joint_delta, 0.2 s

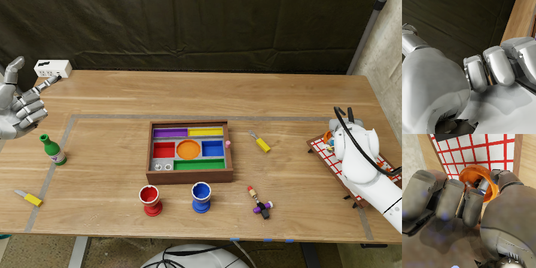R joints -46 -66 -27 -113 -51 -41 53, 546 -435 111, -12 -25 -96, -82 57 -5, 3, tips -56 -159 221, -54 -169 222, -31 -147 129, -10 -149 125, 9 -156 118. L joints 80 59 -41 -114 -131 45 28, 525 339 442, 53 -75 40, 45 -15 -88, 95, tips -64 112 217, -67 226 217, -20 150 122, 1 151 118, 20 157 110. Camera 26 -13 889, 59 0 -80, -1 -100 0

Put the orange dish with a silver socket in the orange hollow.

R522508483465473492530497 L500500500500500500500501
